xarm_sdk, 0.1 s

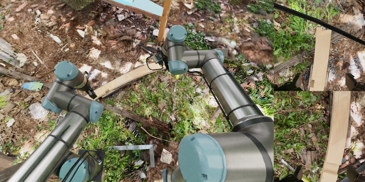R 620 -94 224, 14 3 -99, 82 56 13, 87. L 419 330 217, 13 4 -99, 71 69 12, 88. Camera 148 34 975, 35 3 -94, 7 -100 0
right.set_servo_cartesian([619.7, -93.5, 223.8, 172.6, 3.3, 123.9])
right.set_gripper_position(848)
left.set_servo_cartesian([418.8, 330.4, 216.7, 173.1, 3.6, 133.7])
left.set_gripper_position(850)

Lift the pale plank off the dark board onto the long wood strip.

right.set_servo_cartesian([657.0, -49.7, 181.5, 173.9, -0.8, 115.2])
left.set_servo_cartesian([423.4, 326.0, 184.0, 173.8, 0.4, 128.1])
